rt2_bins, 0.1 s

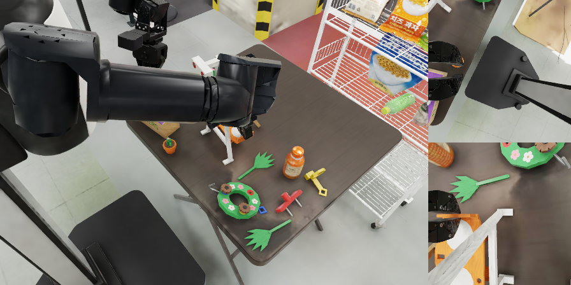R 505 -139 -60, 18 2 -98, 15 99 5, 6. L 267 56 126, -32 -13 -94, -43 90 2, 18. Camera -38 -644 820, 39 49 -78, 78 -63 0

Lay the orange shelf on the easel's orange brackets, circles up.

0 128 128 126 128 128 128 255 128 128 128 128 128 128 205
